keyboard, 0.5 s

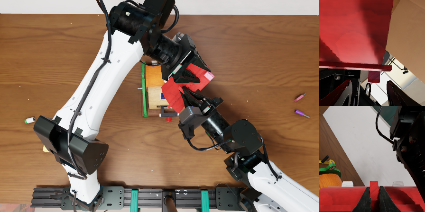R 68 534 223, -64 -6 77, 54 -74 40, 8. L 105 478 248, 82 53 -22, 57 -71 42, 35. Camera 786, 0 95 32, 100 0 0

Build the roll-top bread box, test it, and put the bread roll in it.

R> d1 r2 x8 L> a10 r7 w4
